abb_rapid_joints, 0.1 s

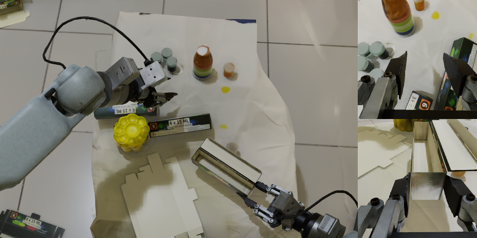R joints -3 14 -72 102 55 26 -15, 444 -162 18, 53 79 -31, 84 -53 8, 36. L joints -10 -52 40 -80 -45 41 29, 665 33 108, 44 -56 -70, -86 -49 -15, 43. Camera 125 -22 1113, 41 3 -91, 7 -100 0
T_ROB_R: MoveAbsJ [-2.6,14.1,-71.7,101.6,54.9,26.1,-14.6], vmax, fine, tool0;
T_ROB_R: g_MoveTo 36.3;
T_ROB_L: MoveAbsJ [-10.4,-52.3,39.6,-80.1,-44.5,41.0,28.9], vmax, fine, tool0;
T_ROB_L: g_MoveTo 43.0;

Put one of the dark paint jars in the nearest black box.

T_ROB_R: MoveAbsJ [-3.8,14.1,-71.9,99.6,58.0,27.0,-17.5], vmax, fine, tool0;
T_ROB_R: g_MoveTo 32.6;
T_ROB_L: MoveAbsJ [-18.8,-52.6,52.0,-76.1,-60.9,41.5,18.4], vmax, fine, tool0;
T_ROB_L: g_MoveTo 41.7;
